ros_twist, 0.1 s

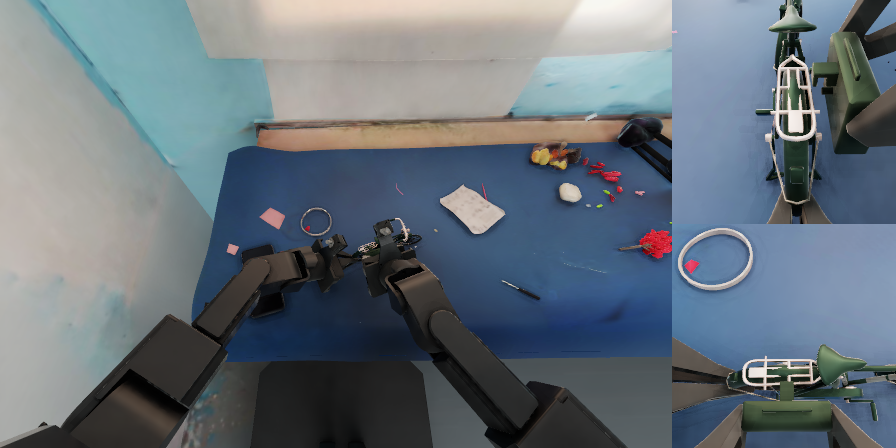R 448 -61 82, 67 25 -70, 36 -93 1, 41. L 462 -16 30, 33 -83 -45, -93 -37 0, 4. Base. Camera 217 23 624, 50 0 -87, 0 -100 0

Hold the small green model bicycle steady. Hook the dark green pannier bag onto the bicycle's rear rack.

right_twist: {linear: {x: 0.001, y: 0.004, z: -0.001}, angular: {x: 0.00, y: 0.00, z: 0.00}}
right_gripper: {position: 0.036}
left_twist: {linear: {x: 0.000, y: 0.000, z: 0.000}, angular: {x: 0.00, y: 0.00, z: 0.00}}
left_gripper: {position: 0.000}
cmd_vel: {linear: {x: 0.000, y: 0.000}, angular: {z: 0.00}}
